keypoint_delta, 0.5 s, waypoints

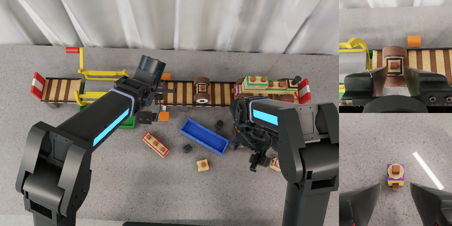R 316 780 127, 60 72 -35, -49 -1 -87, 45. L -75 715 338, -2 87 49, 100 5 -4, 28. Camera 845, -1 94 33, 100 1 0

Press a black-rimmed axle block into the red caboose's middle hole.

R500500500503500504498500496 L498505503473499503529502501
